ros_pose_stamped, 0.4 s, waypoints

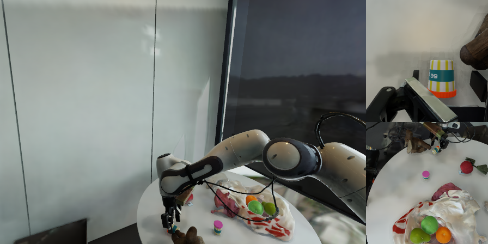R 590 333 43, -17 -17 -97, -72 69 1, 72. Camera 2 529 639, 94 -32 -14, -32 -95 7
pose: {position: {x: 0.5902, y: 0.3328, z: 0.0429}, orientation: {x: 0.391, y: -0.912, z: 0.044, w: 0.114}}
gripper: {position: 0.0716}

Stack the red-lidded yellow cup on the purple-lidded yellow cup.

pose: {position: {x: 0.5912, y: 0.3318, z: 0.0230}, orientation: {x: 0.382, y: -0.917, z: 0.042, w: 0.103}}
gripper: {position: 0.0718}
